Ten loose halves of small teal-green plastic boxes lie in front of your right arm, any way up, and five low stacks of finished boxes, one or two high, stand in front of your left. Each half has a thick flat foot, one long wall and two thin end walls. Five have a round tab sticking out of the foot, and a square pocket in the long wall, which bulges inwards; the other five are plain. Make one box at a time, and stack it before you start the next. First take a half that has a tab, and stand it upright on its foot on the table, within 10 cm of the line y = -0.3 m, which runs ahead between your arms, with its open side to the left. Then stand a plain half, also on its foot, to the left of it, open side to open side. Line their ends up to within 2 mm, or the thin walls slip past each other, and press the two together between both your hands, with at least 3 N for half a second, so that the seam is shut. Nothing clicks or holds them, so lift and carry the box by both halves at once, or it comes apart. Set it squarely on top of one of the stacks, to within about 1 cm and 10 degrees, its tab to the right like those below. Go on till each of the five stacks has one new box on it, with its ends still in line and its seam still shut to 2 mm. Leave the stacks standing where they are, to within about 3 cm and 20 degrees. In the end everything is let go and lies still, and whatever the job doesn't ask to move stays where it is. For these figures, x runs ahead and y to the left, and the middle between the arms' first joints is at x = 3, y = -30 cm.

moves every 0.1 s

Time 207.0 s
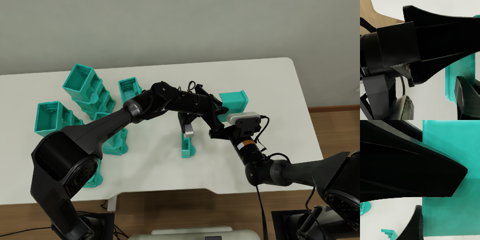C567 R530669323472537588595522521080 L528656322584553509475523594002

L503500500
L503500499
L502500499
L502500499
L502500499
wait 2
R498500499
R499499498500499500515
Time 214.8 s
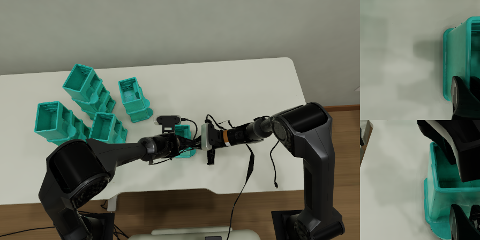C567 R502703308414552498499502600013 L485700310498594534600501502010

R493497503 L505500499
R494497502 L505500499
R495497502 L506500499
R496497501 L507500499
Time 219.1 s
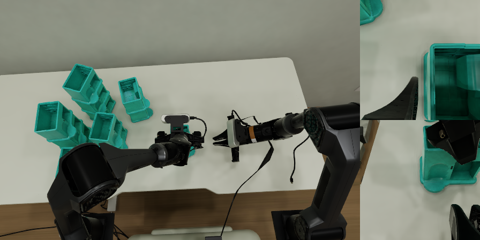C567 R522697309414551498498501600013 L491697315497586551600501504093

L501521496
L500512496499500499485
L500508496499500499485
L500506496499500499485
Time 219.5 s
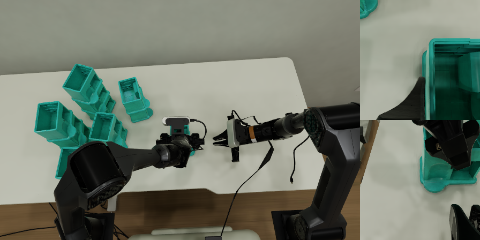C567 R522697309414551498498501600013 L492700315497586551600501504078

L499505496498500499491
L499505495
L499505495
L499504495
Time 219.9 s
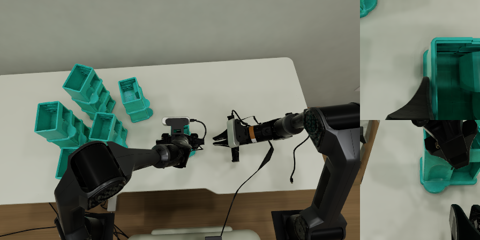C567 R522697309414551498498501600013 L492701315498586551600500504071

L499503496
L499502497499500500495
L500501499500500500495
hold
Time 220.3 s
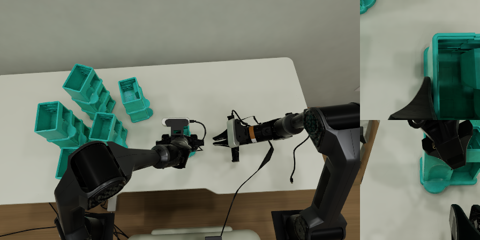C567 R522697309414551498498501600013 L492701315498587550600500504069

hold
hold
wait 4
R501499500499500500540 L499495500
R502499500500500500540 L499490501
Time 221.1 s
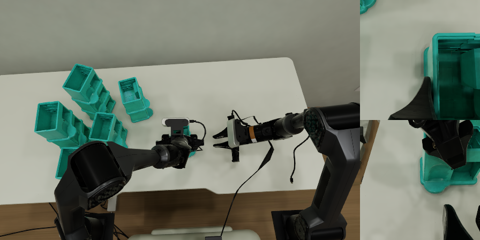C567 R522697309414551498498501600036 L492701315498587550600500504069

R504497500500500500540 L495470505502500499500
R505496500500500500540 L491450510504499497500
R506495500500499500540 L484432517507497496500
R506495499500499500524 L478425520508496496500
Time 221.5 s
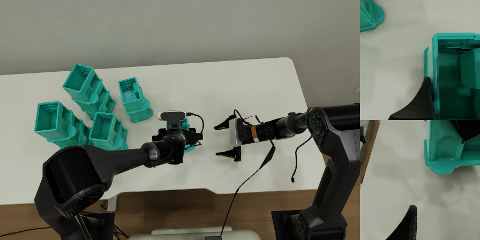C567 R524696309414551498498501600095 L490687317501585553600495505069

R506495499500500500508 L472424523508495497500
R506495500 L469425526507495497500
R505496500 L464429532506493498500
R504497500 L460433536504492499500
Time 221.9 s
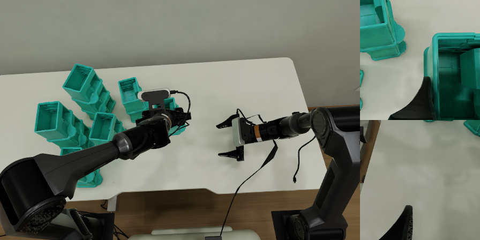C567 R526694310414551498498501600099 L480665326500581559599492511069

R502498499 L453447542501490501500
R501498499 L447459545497490503500
L443476547493490504500
L442489547491491505500
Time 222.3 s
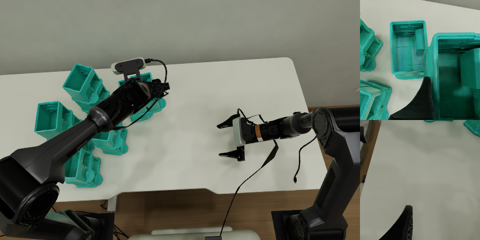C567 R526694309414551498498501600099 L462655341490583555597496525069

L453498537491493504500
L465500528493496502500
L482497516496499501500
L493494509
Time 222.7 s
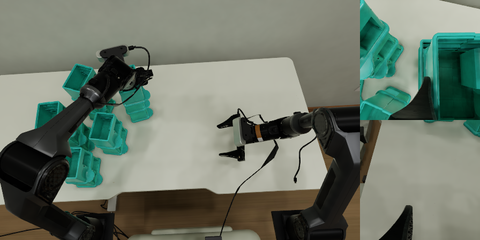C567 R526694309414551498498501600099 L450657349484587546595502531069

L499492504
L500491503
L500491503
L500491503
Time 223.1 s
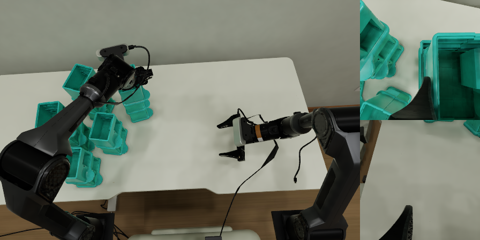C567 R526694309414551498498501600099 L451656349484588546595502531069

L500493503
L500495502
L500497501
hold
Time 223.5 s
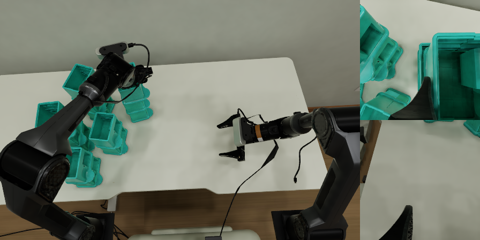C567 R526694309414551498498501600099 L451655350484587546595501530069

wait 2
L497501502
L494503505
L490507508501500499500
L488510511
L492514511
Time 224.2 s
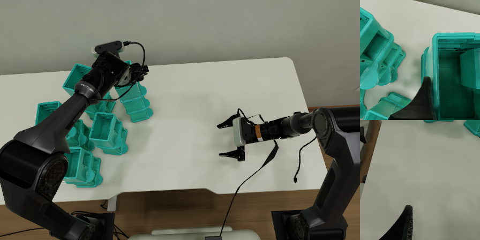C567 R526694309414551498498501600099 L447656352484587547595500531069

L495518507
L499517503
L502515501
L502511500
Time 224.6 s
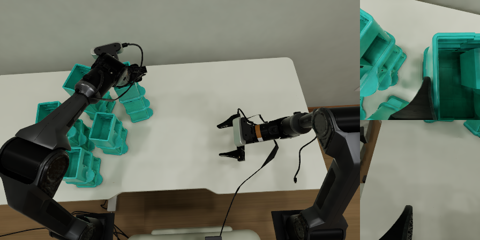C567 R526694309414551498498501600099 L446659354485587547595500531069

L502509500
L501507500
L501507500
L501507500
L501507500
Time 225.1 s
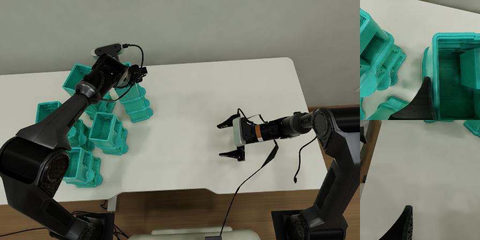C567 R526694309414551498498501600099 L446660353485587547595500531069

L501506500
L500503500
hold
hold
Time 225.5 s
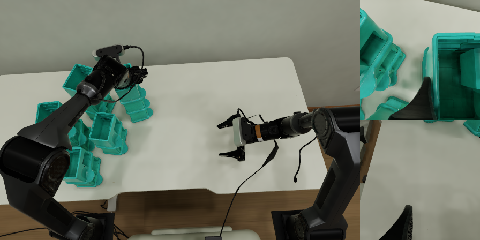C567 R526694309414551498498501600099 L446661353485587547595500530069

L500500500501500500511
L500500500501500500511
L500500500501500500507
hold
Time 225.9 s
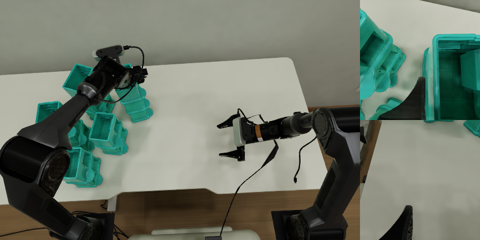C567 R526694309414551498498501600099 L446661354485587548595500530079

hold
hold
L501498499500500500509
L501498499500500500509
L501489500
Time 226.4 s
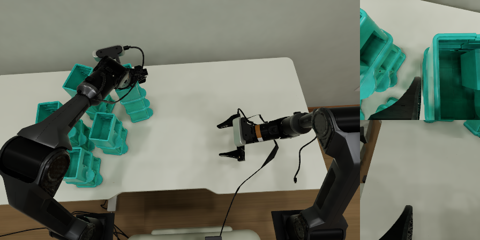C567 R526694309414551498498501600099 L446661354485587548595500530087

L500480500
L500466500
L501455499
L501457498
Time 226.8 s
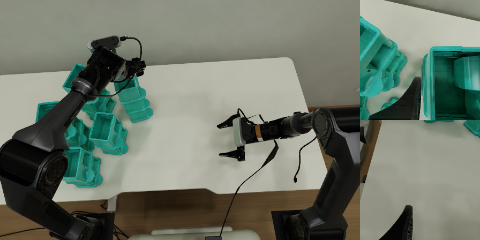C567 R526694309414551498498501600099 L446651354484586549595500531088

L501464497
L501479497
L502490497
L502496498
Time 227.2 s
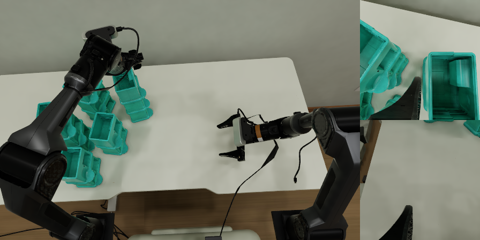C567 R526694309414551498498501600099 L445644354484586548595500531088

L502498499
L502498499
L502498499
L502499499
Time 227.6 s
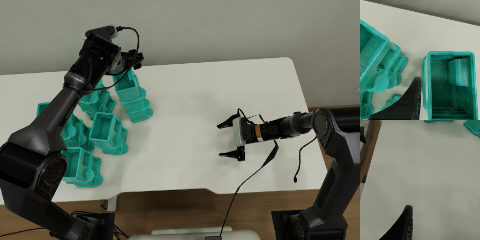C567 R526694309414551498498501600099 L446644354485586548595500531088

hold
hold
hold
hold
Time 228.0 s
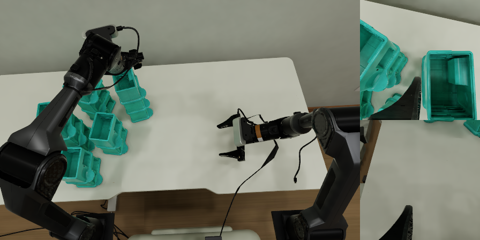C567 R526694309414551498498501600099 L446643354485587548595500530088

hold
hold
hold
hold
